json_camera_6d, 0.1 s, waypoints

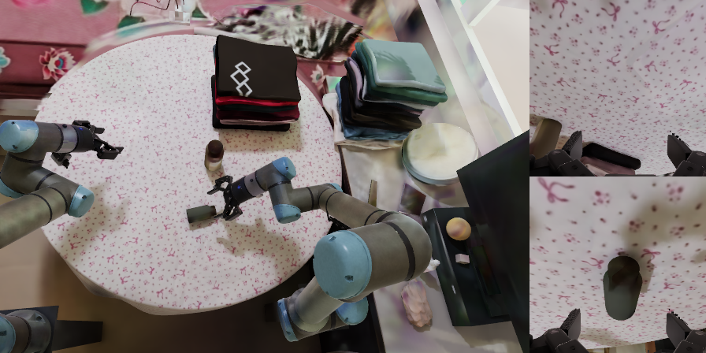R -183 102 1115, -81 42 41, 29 90 -33, 87. L -490 -116 1033, 27 -8 96, -71 -69 14, 87. Camera 1128, 21 -41 -89
{"right": {"position": [-0.183, 0.102, 1.115], "rotation": [0.508, 0.150, 0.848, 0.291, 0.897, -0.333], "gripper": 0.087}, "left": {"position": [-0.490, -0.116, 1.033], "rotation": [-0.652, 0.718, 0.243, -0.709, -0.691, 0.139], "gripper": 0.087}}

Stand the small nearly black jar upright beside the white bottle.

{"right": {"position": [-0.186, 0.104, 1.118], "rotation": [0.506, 0.154, 0.849, 0.295, 0.894, -0.337], "gripper": 0.077}, "left": {"position": [-0.491, -0.116, 1.033], "rotation": [-0.652, 0.719, 0.242, -0.710, -0.690, 0.138], "gripper": 0.088}}
